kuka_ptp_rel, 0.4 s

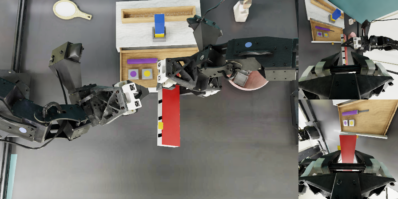R joints -7 0 26 14 32 74, 25 -30 152, -6 54 -84, -2 -84 -54, 48. L joints -20 -6 25 52 52 -147, -13 42 236, 43 -62 -65, 1 -72 69, 41. Camera -164 -9 804, 23 4 -97, 3 -100 -4

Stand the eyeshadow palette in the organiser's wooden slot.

R: PTP_REL {A1 -2.42, A2 -1.62, A3 0.35, A4 4.07, A5 -2.96, A6 -6.61}
R: GRIP(36.5)
L: PTP_REL {A1 1.05, A2 1.43, A3 -0.21, A4 0.62, A5 -1.57, A6 -0.41}
L: GRIP(42.3)
